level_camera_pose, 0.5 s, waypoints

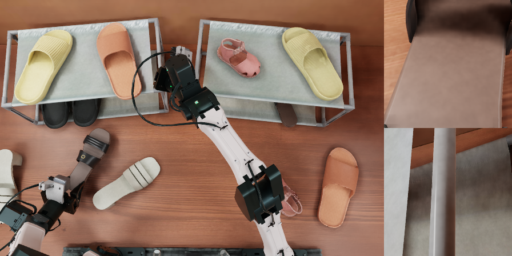R -94 774 403, -49 57 66, 80 59 8, 12. L -379 918 84, 27 56 78, 95 -4 -30, 50. Camera 969, 0 96 28, 100 0 0
R477694351451557566580559508012 L405729271527556578595496470050

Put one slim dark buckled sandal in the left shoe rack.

R477693351451558566581559508000 L404727272527553580595500469029
